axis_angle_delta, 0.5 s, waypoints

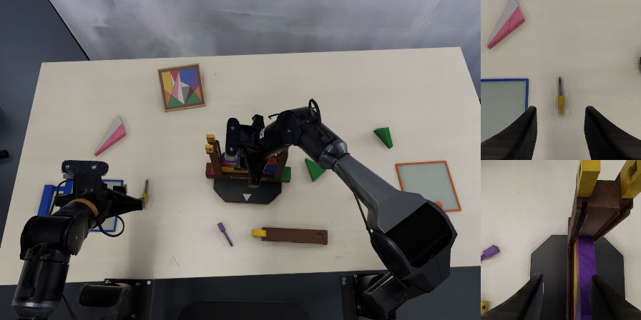R 298 6 183, 5 47 -88, 100 -10 0, 33. L 218 274 232, 58 0 -82, -7 -100 -4, 33. Camera 7 6 907, 37 0 -93, -3 -100 -1

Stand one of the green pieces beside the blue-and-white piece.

right position: -1.7 -7.2 7.9; rotation: 0.01 -0.20 -0.98 19.3; gripper: 5.3
left position: 0.1 -0.1 0.1; rotation: -0.67 0.02 -0.74 0.4; gripper: 3.4
